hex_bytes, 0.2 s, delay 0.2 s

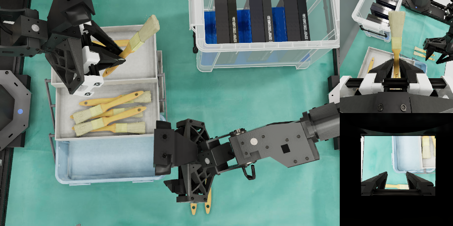R -21 660 11, -60 79 -13, 0 16 99, 48. L -102 520 200, 71 70 10, 29 -16 -94, 12. Camera 799, -2 98 18, 100 2 0

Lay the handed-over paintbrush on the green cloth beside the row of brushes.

83086C6F384F8E38993F182788485875F8E6798FE3
